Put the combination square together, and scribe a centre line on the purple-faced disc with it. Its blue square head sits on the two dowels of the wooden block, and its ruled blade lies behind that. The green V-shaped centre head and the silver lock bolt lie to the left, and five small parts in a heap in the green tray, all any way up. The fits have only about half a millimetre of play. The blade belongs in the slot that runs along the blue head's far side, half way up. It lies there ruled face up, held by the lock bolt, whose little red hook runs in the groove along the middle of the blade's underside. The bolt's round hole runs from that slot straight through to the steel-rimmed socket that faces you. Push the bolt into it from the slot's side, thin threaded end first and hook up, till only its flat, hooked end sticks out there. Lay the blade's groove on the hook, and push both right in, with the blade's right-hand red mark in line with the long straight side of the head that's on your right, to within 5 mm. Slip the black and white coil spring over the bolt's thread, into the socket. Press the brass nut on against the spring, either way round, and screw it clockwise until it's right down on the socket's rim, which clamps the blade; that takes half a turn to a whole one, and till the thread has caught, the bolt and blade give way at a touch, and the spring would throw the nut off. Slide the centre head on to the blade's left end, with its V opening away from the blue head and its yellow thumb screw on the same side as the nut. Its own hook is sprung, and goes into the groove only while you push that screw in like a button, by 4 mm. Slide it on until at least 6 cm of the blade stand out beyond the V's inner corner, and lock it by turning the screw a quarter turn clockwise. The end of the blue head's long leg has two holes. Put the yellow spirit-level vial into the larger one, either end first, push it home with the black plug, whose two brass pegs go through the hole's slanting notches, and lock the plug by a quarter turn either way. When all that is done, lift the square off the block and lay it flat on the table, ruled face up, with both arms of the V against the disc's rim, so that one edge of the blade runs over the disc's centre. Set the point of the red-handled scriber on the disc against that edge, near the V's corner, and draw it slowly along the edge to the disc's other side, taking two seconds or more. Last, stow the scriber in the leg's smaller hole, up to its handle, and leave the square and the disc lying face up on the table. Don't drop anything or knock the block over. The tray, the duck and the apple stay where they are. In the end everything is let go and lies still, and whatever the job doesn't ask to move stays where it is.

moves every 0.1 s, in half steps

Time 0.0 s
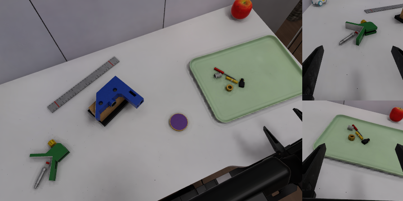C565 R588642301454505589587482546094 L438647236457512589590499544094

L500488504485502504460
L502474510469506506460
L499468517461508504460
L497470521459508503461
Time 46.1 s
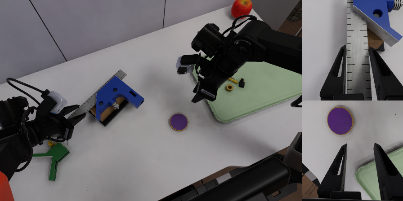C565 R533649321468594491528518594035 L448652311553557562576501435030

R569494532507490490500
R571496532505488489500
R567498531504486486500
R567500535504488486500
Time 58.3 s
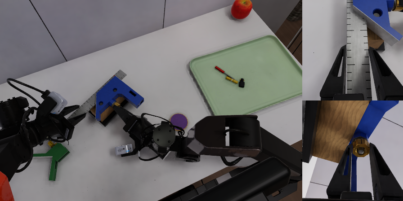C565 R472653315425499567479405476022 L448652311553557563576502435030

R499500502432500561490 L502500496
R499500502422500570490 L502498496
R499500502422500570490 L502498496
R497502501423500568490 L502498496
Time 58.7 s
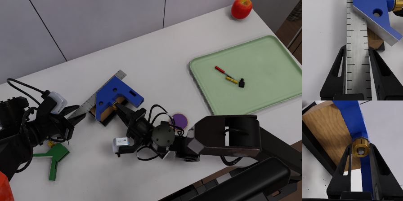C565 R472653315426499567530410532022 L448652311553557563576502435030

R498502499423498568490 L502500496
R498500499423498568490 L502500496
R497502501423500568490 L502500496
R499502502423500568490 L502498496
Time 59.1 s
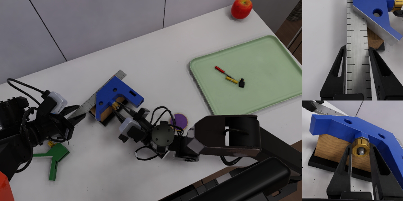C565 R472653316426499567564469570022 L448652311553557563576502435030

R500502500423498568490 L502498496
R498502499423498568490 L502500496
R498502499423498568490 L502500496
R498502499423498568490 L502498496
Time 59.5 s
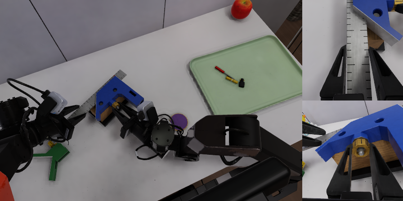C565 R472653316426499567559547566022 L448652311553557563576502435030

R497502501423498568490 L502498496
R497502501423498568490 L502500496
R497502501423498568490 L502500496
R497502501423498568490 L502498496
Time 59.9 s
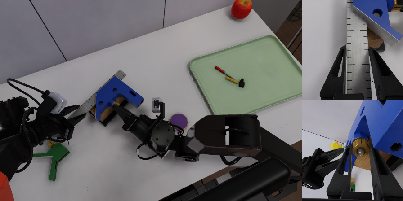C565 R472653316426500567519596521022 L448652311553557563576502435030

R497500501423498568490 L502498496
R496500500423498568490 L502500496
R496500500422498570490 L502500496
R496500500458498540490 L502500496
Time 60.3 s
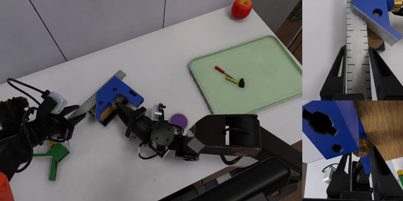C565 R472654316426500567472591468022 L448652311553557563576502435030

R496498500492498507490 L502500496
R497496501 L502498496
R497498501 L502500496
L502500496
L502498496
L502498496
L502500496
R502498496 L502500496
R507498494500494500490 L502500496
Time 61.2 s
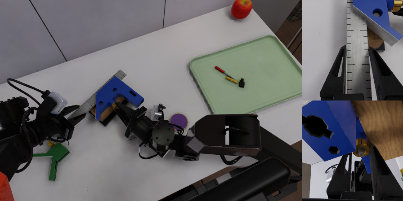C565 R472654316425500566470589466022 L448652311553557563576502435030

R505500494500496500514 L502500496
R502498495500498500510 L502498496
R501498494500500500506
R500500496
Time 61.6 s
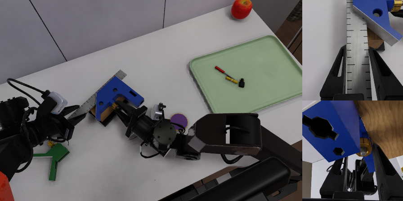C565 R472653316424499565470589466032 L448652311553557563576502435030

R500502496
R500502496
R500502496534500469500
R501502498568500439500
R501502498576500434500
R501500498576500434500
